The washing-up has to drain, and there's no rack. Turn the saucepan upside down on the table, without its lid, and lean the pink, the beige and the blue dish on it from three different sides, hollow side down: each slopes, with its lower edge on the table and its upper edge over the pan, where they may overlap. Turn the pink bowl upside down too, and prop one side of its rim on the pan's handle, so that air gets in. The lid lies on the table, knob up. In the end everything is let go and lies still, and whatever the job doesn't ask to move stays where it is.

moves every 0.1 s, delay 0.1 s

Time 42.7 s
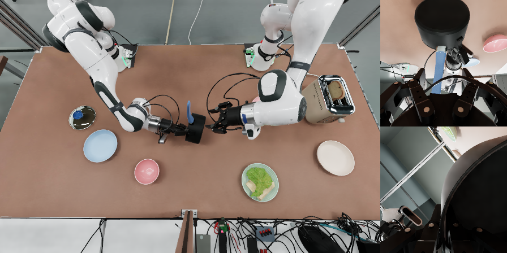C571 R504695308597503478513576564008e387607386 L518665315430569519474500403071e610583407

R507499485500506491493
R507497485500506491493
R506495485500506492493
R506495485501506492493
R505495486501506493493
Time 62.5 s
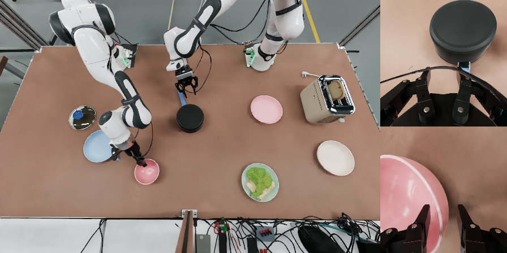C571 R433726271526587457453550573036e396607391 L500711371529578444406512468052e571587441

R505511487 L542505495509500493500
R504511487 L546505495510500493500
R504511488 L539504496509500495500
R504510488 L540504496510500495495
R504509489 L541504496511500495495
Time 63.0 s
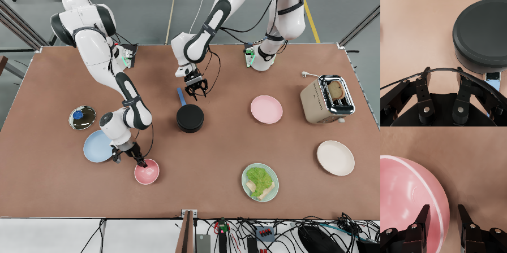C571 R434728271526587457453550573036e396608390 L515712368536579450408522468052e576584439

R504508489 L545504495512500495495
R503508489 L538504496510500496500
R503508490 L539504495511500497500
R502507491 L540504496511501497500
R502506493 L543505495513501497500
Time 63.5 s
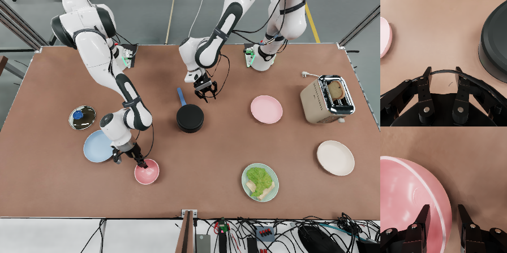C571 R434729269527586457454551573036e396610389 L531713365543580459410532469047e582580436

R502503496 L536504496511501498500
R502500498 L536504495512501499495
R501498500 L537504495512501500495
R500498502 L541505494513501500495
R499498503 L533505495511501501500
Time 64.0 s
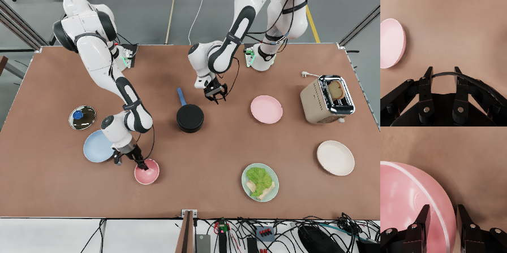C571 R435730267528585456456552573036e396612387 L547713363549582469413542473042e587578434

R499498503501500501464 L534505494512501501500
R499498503501500501464 L535505495513502501500
R499498503501500501467 L539506494514502501500
R499498503501500501484 L532505494512502501500
R499498503501500501486 L533506494512502502495
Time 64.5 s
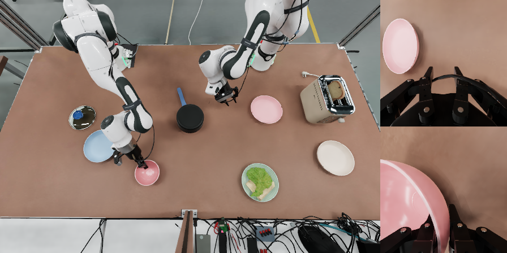C571 R435730267528585456455552573014e396612387 L563715361552583480415549480042e593576432

R499498503501500501486 L534506494512502502495
R499499503501500500486 L537506493513502502495
R499499503 L531505494511502502500
R499499503 L527505493510502503500
R499499502 L522505495509502503500
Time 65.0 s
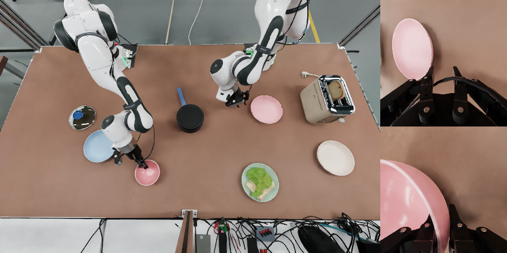C571 R435730267527585456455552572014e396612388 L578716359555583491417554487037e597575429

R499499502 L518505495509502504500
R499499502 L515504495508501504500
L512504495506501504500
L510503495505501503500
L507503496505501503500
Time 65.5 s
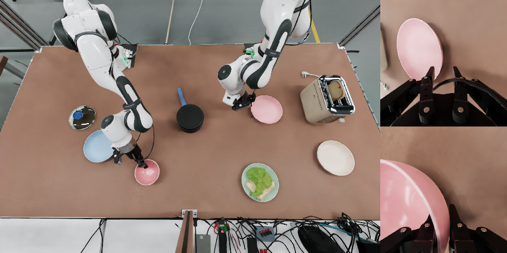C571 R435730268527586456455552573014e396611388 L587717359555583498417555493037e599575428

L506503496504501503500
L506503496504501503500
L507503496504501503500
L505503496504501503500
L502502496503501503500
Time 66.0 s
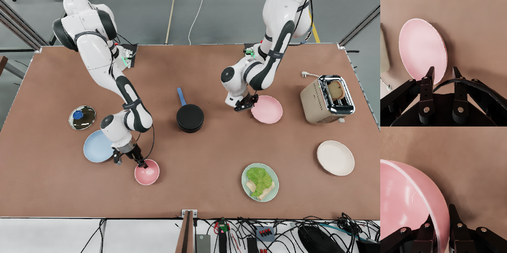C571 R434730268527586456455551573014e396611388 L590717358556583500417556496037e600575427

L499502496502500504500
L498502497502500504500
L497502497502500504500
L497502497502500504500
L497501496501500503500
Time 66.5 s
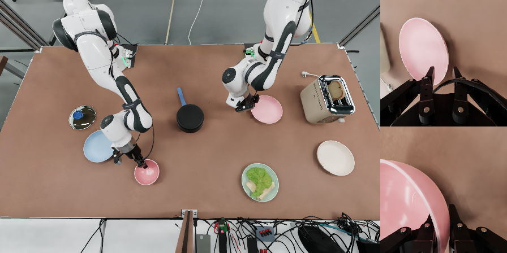C571 R434730268527586456455551573014e396611388 L591717358555584501417555497037e600575427

L498501496
L498500497
L498500498
L498500499
hold
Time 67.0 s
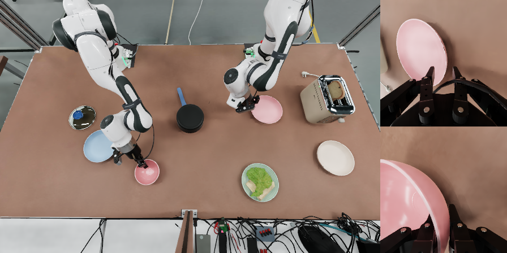C571 R434730268527586456455551573014e396611388 L591718358553585502415553497037e600575426

hold
R500485499 L503505499
R500470500 L507511499
R500457501 L511517499
R498462503 L512518500
R501463514504502498490 L514521500
R505465523506504496490 L514523500
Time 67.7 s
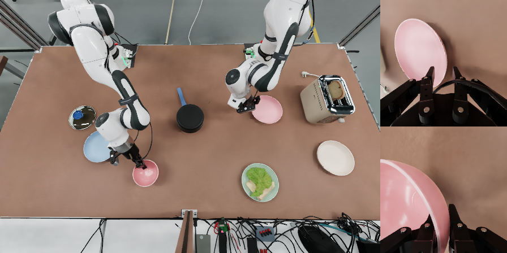C571 R436719266529585456456553572014e395606391 L592720358552586502414552496037e600575426

R508464529508506495490 L514525499
R512466535510507493490 L514524499
R515470541512508491490 L514522498499502497500
R513477540512507491490 L513519497499502497500
R513480541513507490490 L512516497499502497500
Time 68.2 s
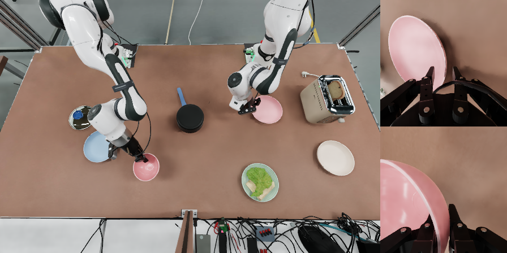C571 R441706276535586463466548581014e393596398 L595725358551586503414551496037e599577423

R514480542514508489490 L511515498499502497500
R514482537512508489490 L511513498499502498500
R517480539513508488490 L510513498499502498500
R521480541514508486490 L510512498499501498500
R520482537513507487490 L510512498499501497500
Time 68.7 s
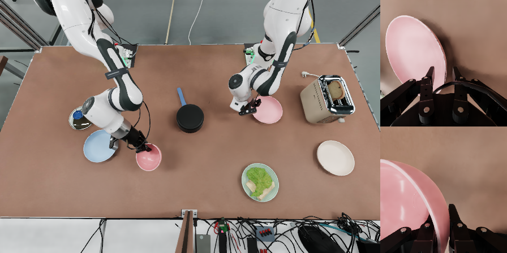C571 R446700289542587475477537590014e390589405 L596728358551586503414551497037e598578422

R521481538513507486490 L509511498499502497500
R523480539514508485490 L508510498499502497500
R520482535513507486490 L507509498499502497500
R521481536514507486490 L507508498499502497500
R522481538515507485490 L507508498499502497500
